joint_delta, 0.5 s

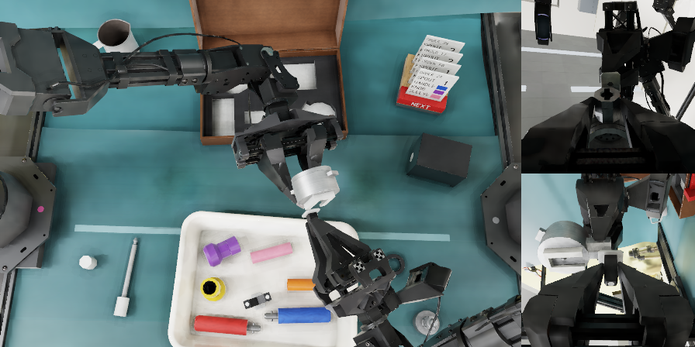R joints 38 22 26 -84 94 -118, -48 -73 183, 87 50 1, -12 22 -97, 12. L joints 24 41 -11 -87 95 -73, 2 -53 189, -96 -29 0, 29 -93 -21, 24. Camera -159 -11 792, 30 3 -95, 2 -100 -2

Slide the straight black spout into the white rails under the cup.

R500490503477509478488 L501497500496502498476
